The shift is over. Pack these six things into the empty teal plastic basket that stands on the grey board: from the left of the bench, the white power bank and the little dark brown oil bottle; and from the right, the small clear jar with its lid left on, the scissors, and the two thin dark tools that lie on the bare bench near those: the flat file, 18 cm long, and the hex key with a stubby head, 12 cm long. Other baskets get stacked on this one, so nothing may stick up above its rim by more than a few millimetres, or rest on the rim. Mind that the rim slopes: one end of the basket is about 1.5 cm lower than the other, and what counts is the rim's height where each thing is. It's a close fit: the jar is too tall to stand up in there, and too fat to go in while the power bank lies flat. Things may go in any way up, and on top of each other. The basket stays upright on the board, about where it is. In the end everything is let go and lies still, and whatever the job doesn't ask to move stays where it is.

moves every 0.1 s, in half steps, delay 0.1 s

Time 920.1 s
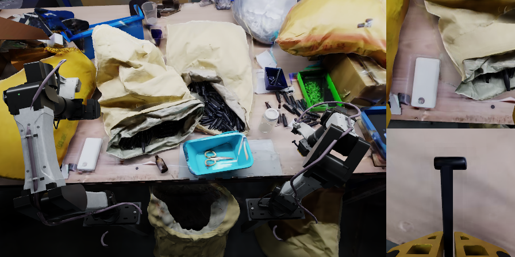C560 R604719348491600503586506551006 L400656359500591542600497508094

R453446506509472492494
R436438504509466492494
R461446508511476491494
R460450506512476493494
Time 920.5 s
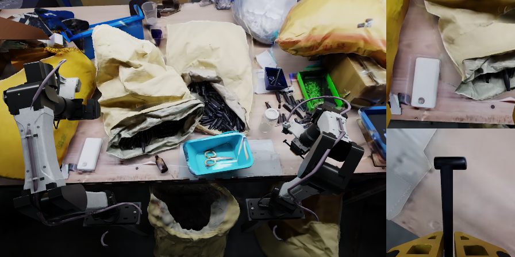C560 R594714347491600501577506563006 L400656359500591542600497508094

R449450503510472494494
R433442503510466494494
R458450507512476493494
R457452510513478495494
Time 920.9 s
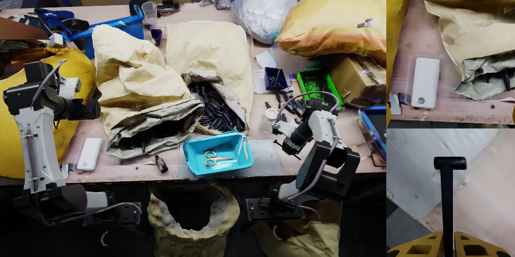C560 R584710345490599498567508574006 L400656359500591542600497508094

R448450509513474495494
R431444509513470495494
R429442512516470496494
R426442516517472497494
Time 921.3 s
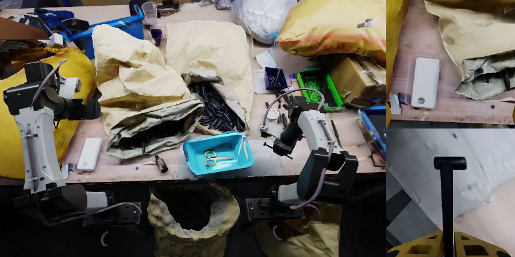C560 R573707342490599493552511585006 L400656359500591542600497508094

R425442517518474499494
R422446516518474499494
R419450515517474502494
R417452515517474502494
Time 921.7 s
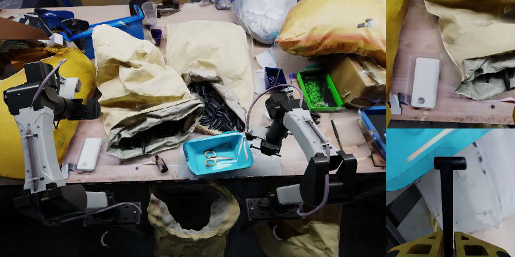C560 R559704341493599492534511593006 L400656359500591542600497508094

R416458513515474503494
R413462512512476505494
R412468510510476506494
R439468514510486506494
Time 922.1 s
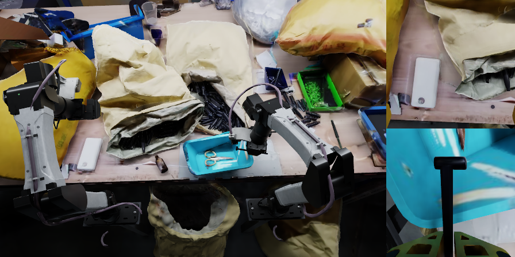C560 R546702339494599491517510598006 L400656359500591542600497508094

R436468513511484508494
R425466514511480508494
R408468512511474508494
R433470515511482508494
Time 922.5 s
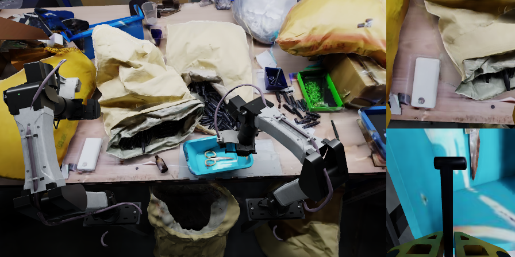C560 R535702338496599489503511599006 L400656359500591542600497508094

R434468514510484510494
R433466515510482510494
R425466514510480510494
R435470511510484510494
